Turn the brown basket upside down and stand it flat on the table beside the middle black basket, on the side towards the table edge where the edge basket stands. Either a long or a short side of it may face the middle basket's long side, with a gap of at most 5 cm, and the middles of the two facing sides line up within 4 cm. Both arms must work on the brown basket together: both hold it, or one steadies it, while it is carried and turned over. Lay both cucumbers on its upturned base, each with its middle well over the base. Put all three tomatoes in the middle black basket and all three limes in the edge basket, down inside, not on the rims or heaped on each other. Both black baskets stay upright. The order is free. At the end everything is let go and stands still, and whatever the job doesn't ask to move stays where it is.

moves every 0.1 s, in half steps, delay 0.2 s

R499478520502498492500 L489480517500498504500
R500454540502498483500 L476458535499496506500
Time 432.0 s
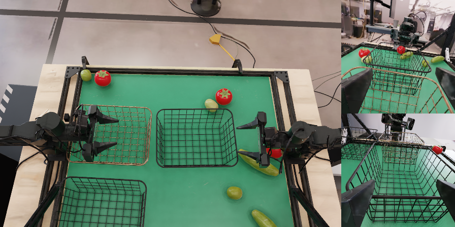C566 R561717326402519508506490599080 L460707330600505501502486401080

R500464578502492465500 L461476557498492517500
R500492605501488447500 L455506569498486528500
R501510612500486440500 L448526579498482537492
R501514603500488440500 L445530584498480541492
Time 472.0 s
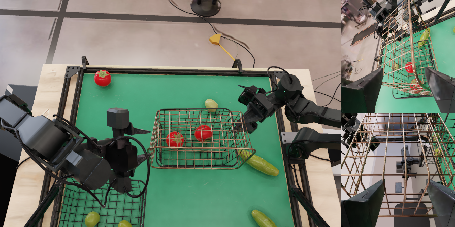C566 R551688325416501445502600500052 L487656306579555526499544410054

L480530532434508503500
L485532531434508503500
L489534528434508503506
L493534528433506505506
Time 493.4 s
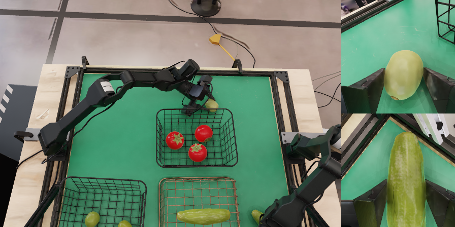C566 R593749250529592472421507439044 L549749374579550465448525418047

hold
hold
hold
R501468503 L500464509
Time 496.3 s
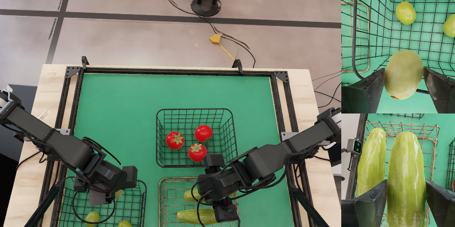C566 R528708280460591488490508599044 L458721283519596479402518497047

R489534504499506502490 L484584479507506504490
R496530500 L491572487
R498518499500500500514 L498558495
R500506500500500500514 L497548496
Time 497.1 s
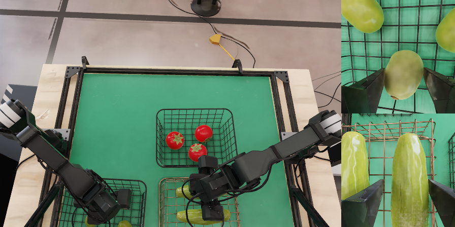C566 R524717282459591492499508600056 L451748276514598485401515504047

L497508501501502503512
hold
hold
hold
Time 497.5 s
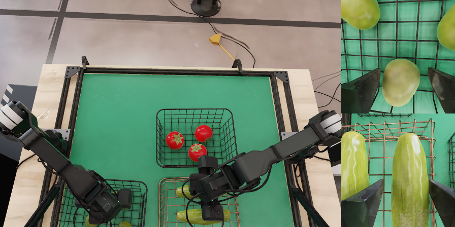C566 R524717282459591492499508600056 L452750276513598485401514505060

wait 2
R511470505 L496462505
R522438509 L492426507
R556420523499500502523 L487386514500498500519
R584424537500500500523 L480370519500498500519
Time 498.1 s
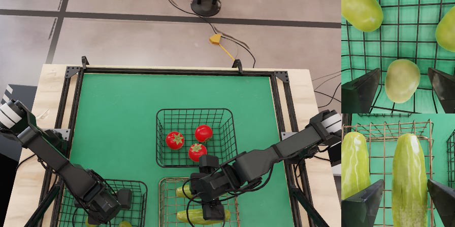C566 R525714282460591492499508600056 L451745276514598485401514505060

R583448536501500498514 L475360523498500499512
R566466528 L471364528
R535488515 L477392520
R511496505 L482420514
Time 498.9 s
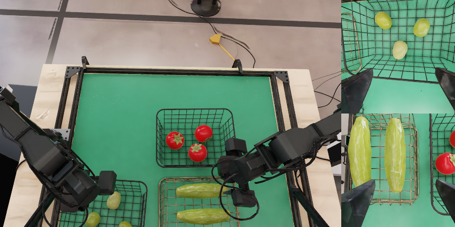C566 R542699290459591492499508600078 L445706282514598484401515505079

hold
hold
hold
hold
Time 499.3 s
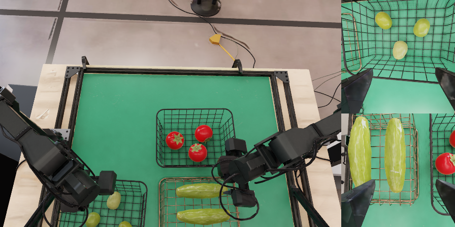C566 R542699290459591492499508600078 L445706282514598484401515505079

hold
hold
hold
hold
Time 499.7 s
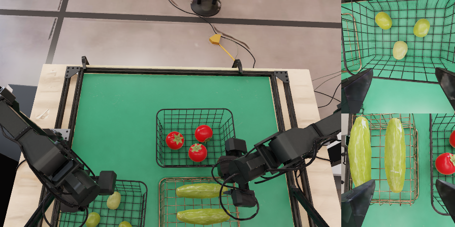C566 R542699290459591492499508600078 L445706282514598484401515505079

hold
hold
hold
hold
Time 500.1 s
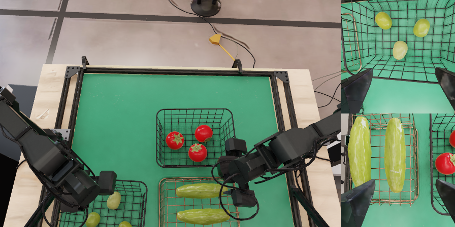C566 R542699290459591492499508600078 L445706282514598484401515505079

done
